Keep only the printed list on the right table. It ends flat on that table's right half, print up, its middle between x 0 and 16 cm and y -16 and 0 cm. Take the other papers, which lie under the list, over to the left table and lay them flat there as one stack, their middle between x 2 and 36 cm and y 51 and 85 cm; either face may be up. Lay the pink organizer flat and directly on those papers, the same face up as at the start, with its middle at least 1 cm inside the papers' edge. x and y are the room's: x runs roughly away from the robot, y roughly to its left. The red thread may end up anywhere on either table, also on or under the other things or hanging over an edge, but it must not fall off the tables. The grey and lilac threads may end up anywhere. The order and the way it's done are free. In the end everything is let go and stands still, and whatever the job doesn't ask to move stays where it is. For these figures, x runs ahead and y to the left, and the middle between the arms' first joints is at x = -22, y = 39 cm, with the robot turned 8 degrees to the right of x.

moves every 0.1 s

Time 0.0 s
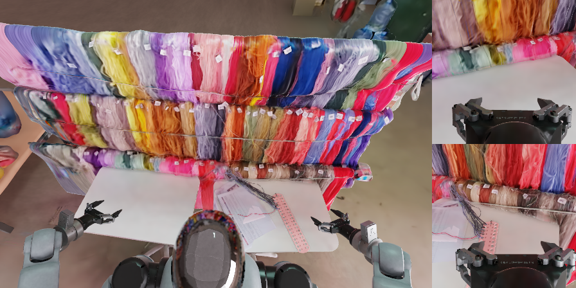C550 R611733349469559574593503537103e604696208 L381733358533560573591501458102e382698215

R494502501499497499500 L507500501501504502500
R487505502499493498500 L514501502502508504500
R473510505497486496485e520475513 L530502504504516508492e488479506
R463514506496481494485e528469521 L541503506505522511492e483477511
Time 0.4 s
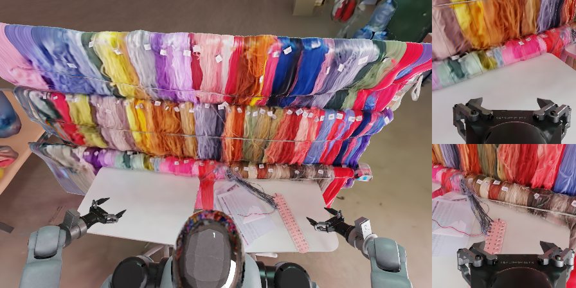C550 R604735350462562568587500549095e609691212 L389733359539559570583511445098e379695217

R456517506495477493477 L548504506505526513487
R455517506495476493485 L550503507506527513491
R454516508495476493479 L551503506506527513488
R454516508495476493485 L551503506506527513492
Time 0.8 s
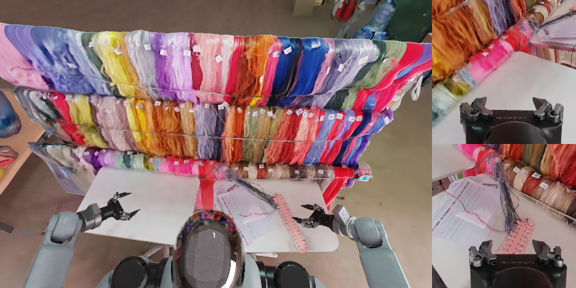C550 R586742353449571549567496574071e622685226 L408734362552563558553531421085e370691227

R453516508495475493479 L551503506506528513489
R454516507495475493485 L550504506506528513492
R455516508495476493479 L550504506506527513489
R455516508495476492485 L550503505506527513492
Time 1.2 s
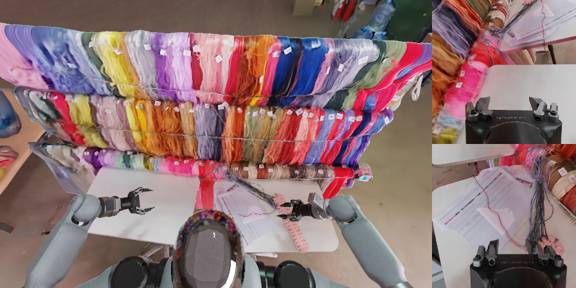C550 R568749356445579525537497593047e633682250 L429735366559569543512545411073e359687245

R457515507495477493480 L550503504506528513489
R459514507496478494487 L549503505507528513493
R471512506497484495487 L549507504508528512493
R479508503497489496493 L549511503508528511500
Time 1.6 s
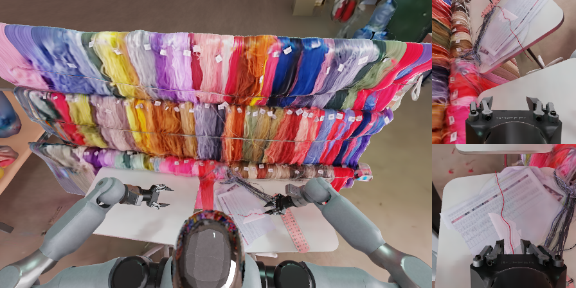C550 R554754358447585506511499599029e637681274 L449737367559576527468552421063e353683272

R491505501498495498500 L548516501508527511500
R497502500 L548518500508527510500
R501501500 L548519499507528510500
L547519500507528510500
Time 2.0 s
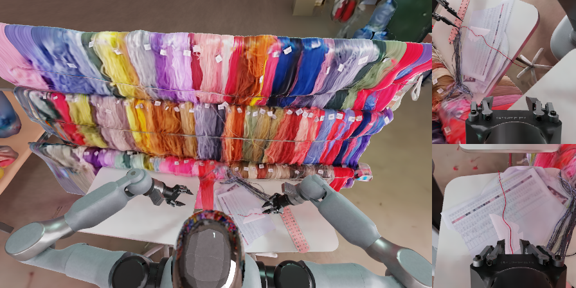C550 R552754359448585504508500600027e637681278 L467743367556582515437553444062e354679297

L546518501508527510500
L546519501508527510500
L546518501508527510500
L543518502507525509500
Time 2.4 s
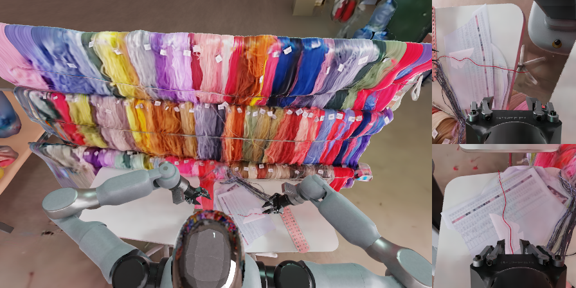C550 R552754359448585504508500600027e637681278 L489751367546589504412546485062e368674328

L531513502505518507500
L520510502503512505500
L508505502502505502500
L502502501e504494503
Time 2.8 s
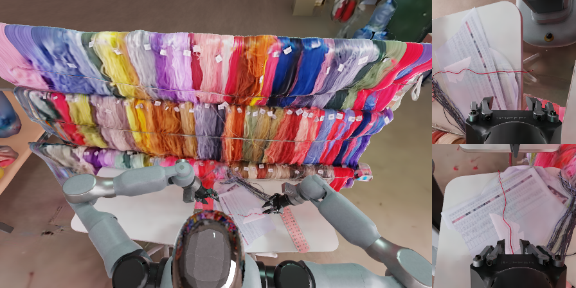C550 R552755359448585504508500600027e637681278 L496754367542591501409542500062e378673340

L499501500e500494500
L499500500
hold
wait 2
R497506500
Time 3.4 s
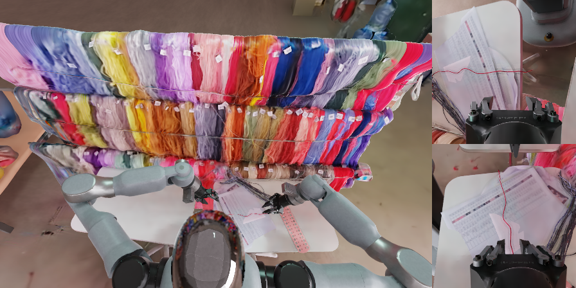C550 R552755359448585504508500600027e637681278 L496754367541591501409541500062e377672339

R494511500
R488519499
R484524500
R485522498
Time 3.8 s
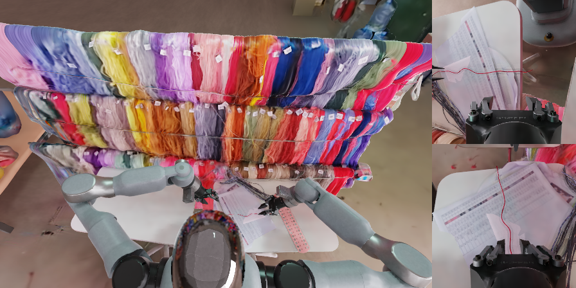C550 R548763359448585504508500600027e637681282 L496754367541591501409541500062e377672339

R489518498
R494511499e499493507
R496507499e499492505
R500502502501501500495
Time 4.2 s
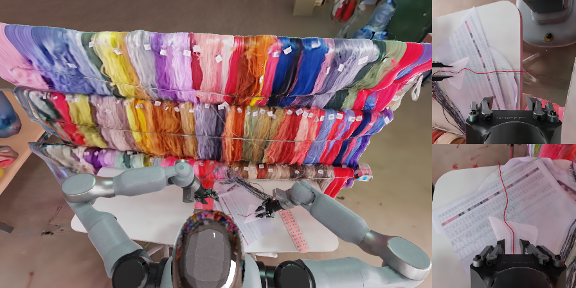C550 R545767359448585504508501600026e636680285 L496754367541591501409541500062e377672339

R500500502501501500495
R500499500500500500484
R500499500500500500486
R500499501500500500490
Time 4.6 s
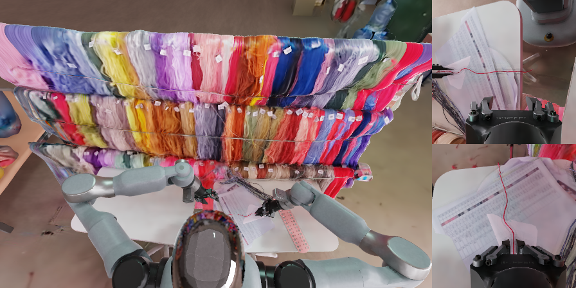C550 R545767359448585504508501600010e636680285 L496754367541591501409541500062e377672339

hold
hold
hold
hold
R500500500500500500493
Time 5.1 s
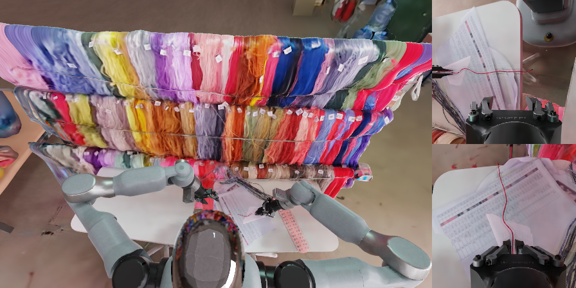C550 R545767359448585504508500600008e636680285 L496754367541591501409541500062e377672339

R500500500500500500493
hold
hold
hold
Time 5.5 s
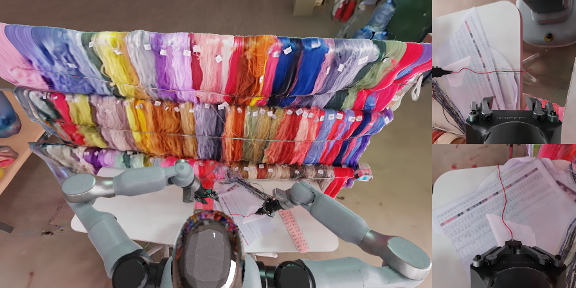C550 R545767359448585504508500600001e636680285 L496754367541591501409541500062e377672339

hold
hold
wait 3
R500499499500500500514
R500499499500501500507
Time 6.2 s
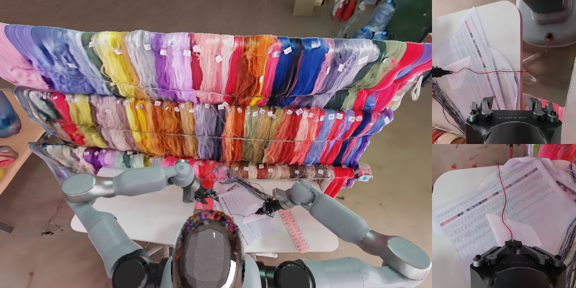C550 R546767359448585504508500600005e636680285 L496754367541591501409541500062e377672339

R501498499500501500510
R501498499500501500505
R500499499500501500509
R500500499500501500506
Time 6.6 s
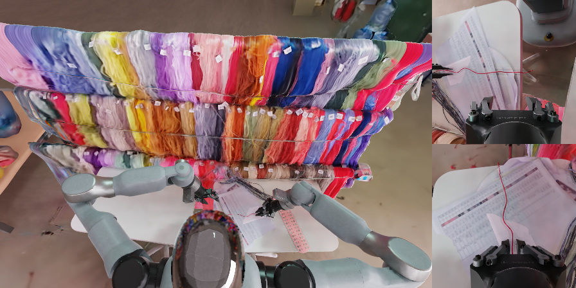C550 R546767358448585504509501600014e636680284 L496754367541591501409541500062e377672339

R500502500
R500503500
R499502499
R499501498
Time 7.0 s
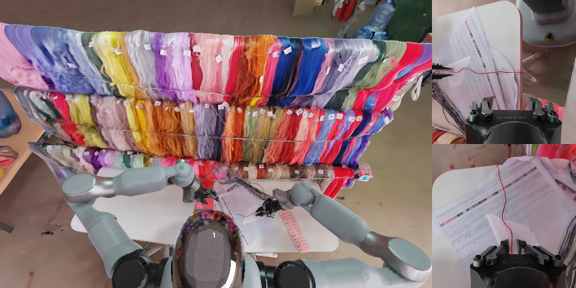C550 R546767359448585505510500600016e636680284 L496754367541591501409541500062e377672339

R499501499
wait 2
R500501499500500500492
R500501499500500500492
R500500499500500500495
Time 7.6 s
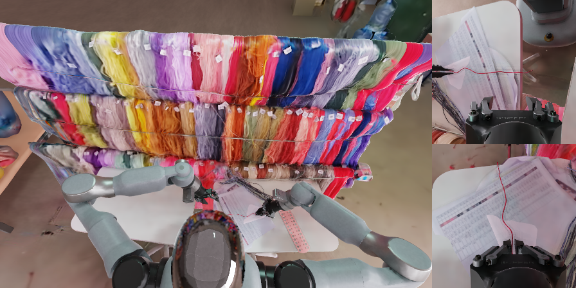C550 R545767359448585505510500600007e636680284 L496754367541591501409541500062e377672339

hold
hold
hold
hold
R500500500500500500495
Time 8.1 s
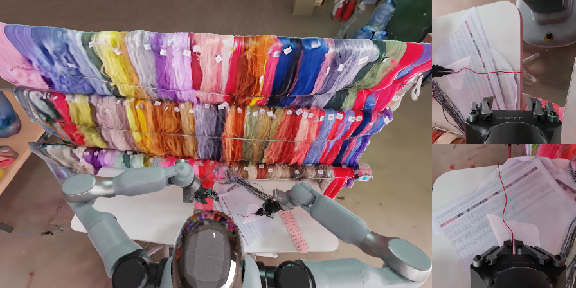C550 R545767358448585505510500600004e636680284 L496754367541591501409541500062e377672339

R500500500500500500495
hold
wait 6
R500497498
R499494497
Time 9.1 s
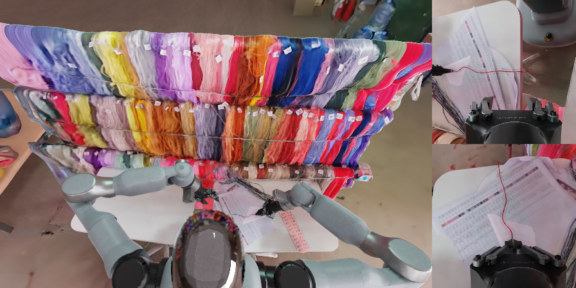C550 R545767358448585505510501599002e636680283 L496754367541591501409541500062e377672339

R499492488500497500499
R498490479501494500499
R498493470501491501499
R498497464501490501499
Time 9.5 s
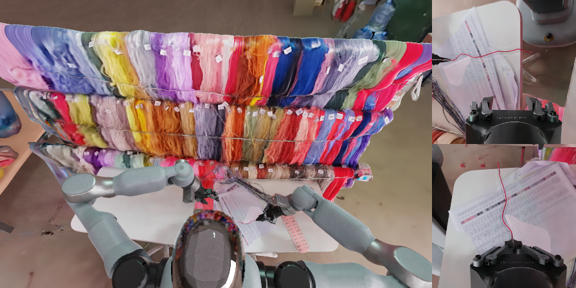C550 R545765348448585500501500600002e637680277 L496754367541591501409541500062e377672339

R499503470500492500514 L500504500
R498506477500494500505 L500507500
R499508489500497500507 L499512500
R499508495 L500515500
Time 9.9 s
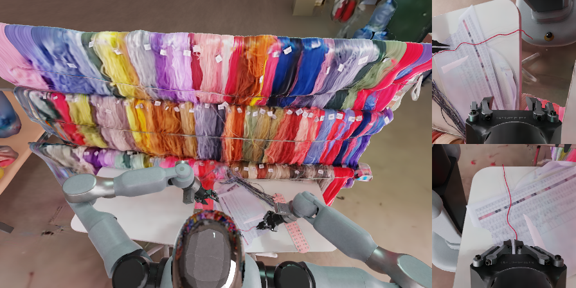C550 R545767340448585497494500600008e637681273 L496757367542591501409542500062e378673340

R500506499500500500508 L500517499
R500504500500500500506 L500517500e504499504
R500502500 L499513500e504496503
L498508502
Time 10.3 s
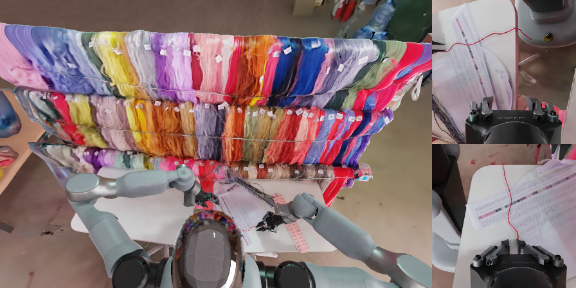C550 R545768340448585497494500600014e637681273 L496762367542591501409542500062e378673340

L499504502
L500502502
hold
hold
L501503500
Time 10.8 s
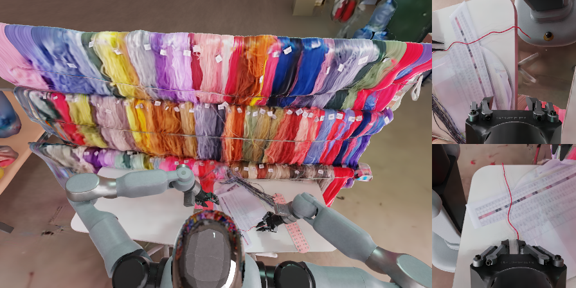C550 R545768340448585497494500600014e637681273 L496763367542591501409542500062e379673341

R500501501 L501506500
R500501500 L502511500
R500502500 L502515501
R501502500 L502516500e507498507
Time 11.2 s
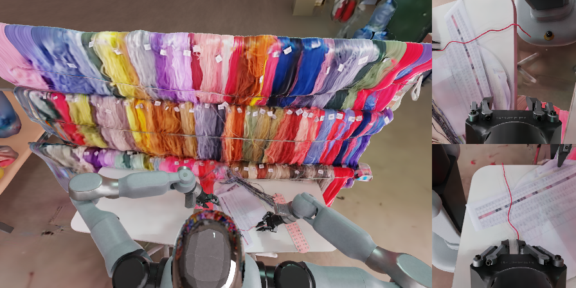C550 R544768340448585497494500600014e637681273 L497766367542591501409542500062e379674342

R501502500 L502515500e507496506
R501502500 L500511502
R501502500 L500508502
R501502500 L500506501
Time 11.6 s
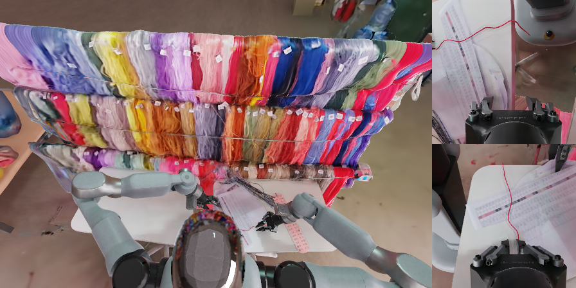C550 R544768340447585497494500600014e637681273 L497771367542591501409542500062e381674343

R501502500 L500504500
R501502500 L500502501e503494502
R501502500 Le503494502
R501502500
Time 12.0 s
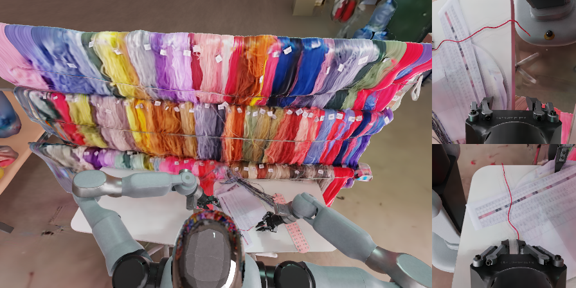C550 R544768340447585497494500600014e637681273 L498772367542591501409542500062e382673344

R501502500
R501502500
R501502500
R501502500
R501502500
R501502500
R501502500
R501502500
R501502500
R501502500
R501502500 L499501500
R501502500 L499502500
R501502500 L499503500
R501502500 L499504500
R501502500 L498504500
R501502500 L496503500e501495500
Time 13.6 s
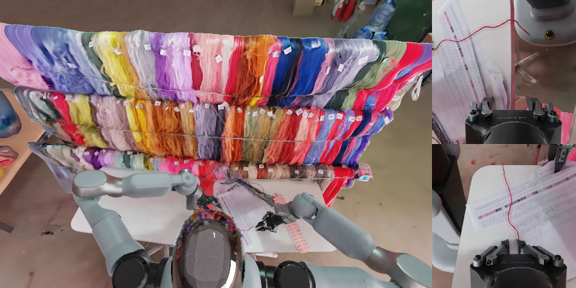C550 R544768340447585497494500600014e637681273 L498772367542591501409542500062e382672343

R501502500 L491503500e497494496
R501502500 L485503500
R501502500 L481503499
R501502500 L479504498
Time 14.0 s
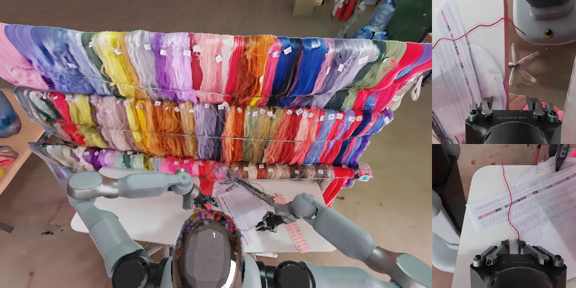C550 R544768340447585497494500600014e637681273 L494772368543590502410543500063e379671341

R501502500 L482503497
R501502500 L485503496
R501502500 L490500496
R501502500 L493497496
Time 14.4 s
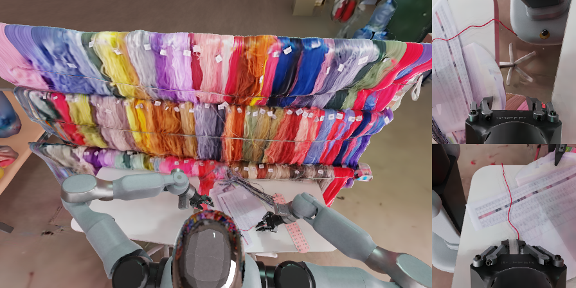C550 R544768340447585497494500600014e637681273 L489772368542591502409542500063e376671338

R501502500 L496496496
R501502500 L499494497
R501502500 L502495497
R501502500 L503496498
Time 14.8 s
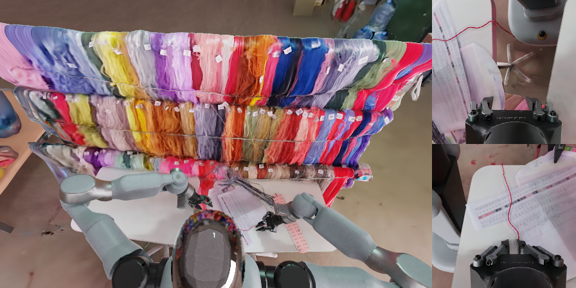C550 R544768340447585497494500600014e637681273 L487771368541591501409541499062e375670337

R501502500 L503497498
R501502500 L503497498
R501502500 L503497498
R501502500 L502497498
R501502500 L501498499
R501502500
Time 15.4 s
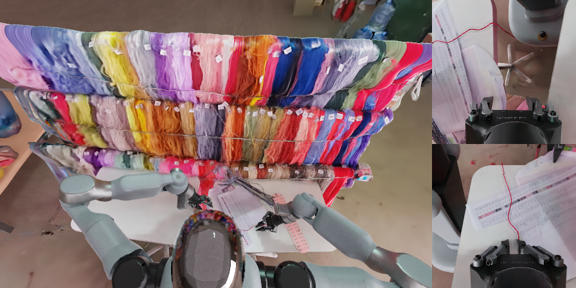C550 R544768340447585497494500600014e637681273 L488770367541591501409541500062e375670336

R501502500
R501502500
R501502500
R501502500
R501502500
R501502500 L501500501500500498500
R501502500 L501500502500500495500
R501502500 L499501503500500490488
R501502500 L499501505500500485488
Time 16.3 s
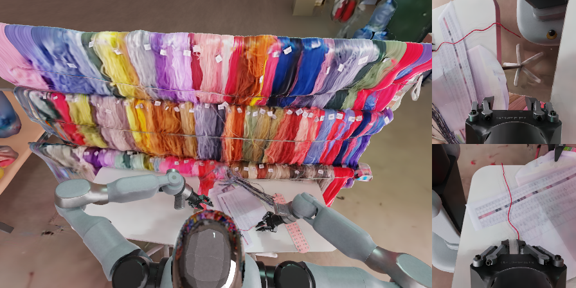C550 R544768340447585497494500600014e637681273 L489769368552586501414551501056e371673332

R501502500 L498502505499499483481
R501502500 L499502505499499482487
R501502500 L499503504499499482483
R501502500 L499503503499499483489e492505488
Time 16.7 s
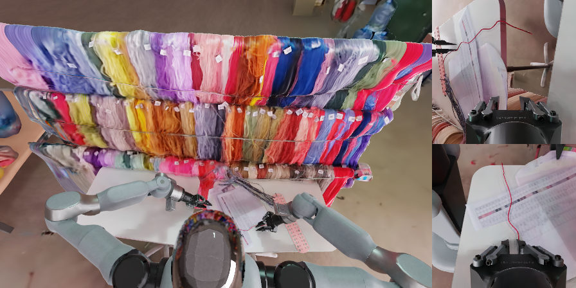C550 R544768340447585497494500600014e637681273 L490768369572569501431572501036e365679323

R501502500 L500503502499499485484e497499495
R501502500 L499504501500499488489
R501502500 L498504501500499493483
R501502500 L498504500499499497488
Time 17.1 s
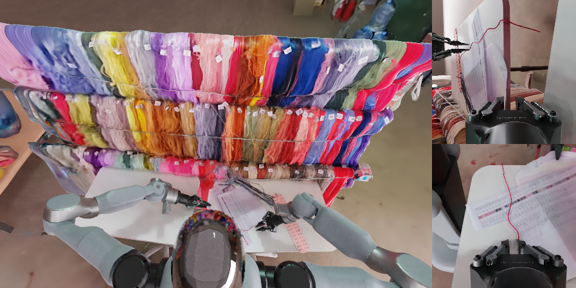C550 R544768340447585497494500600014e637681273 L490768369582557501443582500018e364679322

R501502500 L500502500499500499486e505489507
R501502500 L500502500500500500491e506487509
R501502500 L499502501500500501487
R501502500 L499503500500500500488
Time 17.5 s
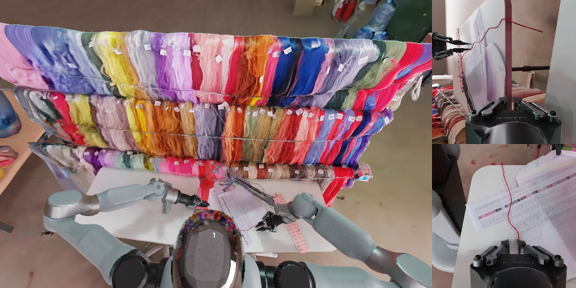C550 R544768340447585497494500600014e637681273 L491768370583556501444583500012e365676324

R501502500 L499503499500500500488
R501502500 L499503499
R501502500 L499503499e502496503
R501502500 L499503499
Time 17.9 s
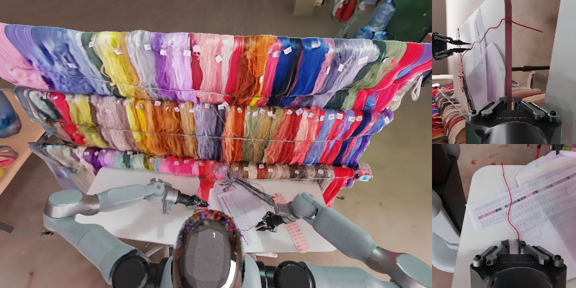C550 R544768340447585497494500600014e637681273 L491768370583556501444583500012e365676324

R501502500 L499502500
R501502500
R501502500
R501502500
R501502500
R501502500
R501502500
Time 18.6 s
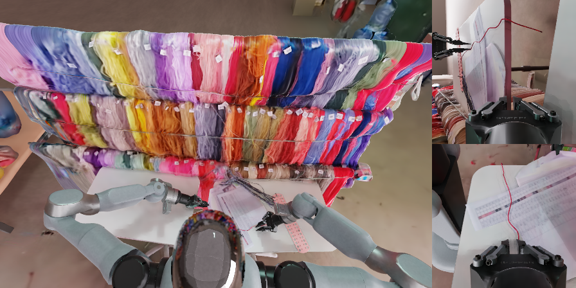C550 R544768340447585497494500600014e637681273 L491768370583556501444583500012e365675324

R501502500
R501502500
R501502500 L497497499500500498490
R501502500 L494494499500500496490
R501502500 L488486499500500490490
R501502500 L485480499500500485490
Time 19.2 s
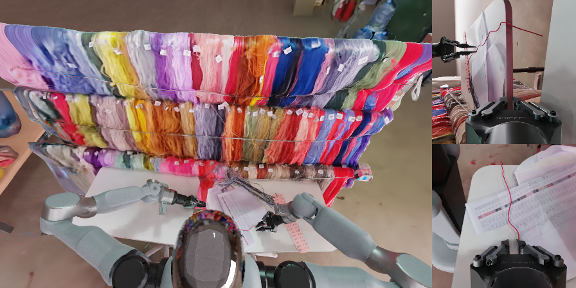C550 R544768340447585497494500600014e637681273 L487765368587548500452587501009e363676320

R501502500 L479479500499499483490e491502482
R501502500 L478478500499498483492e493499486
R501502500 L471481499500498486494
R501502500 L466483498500498489500
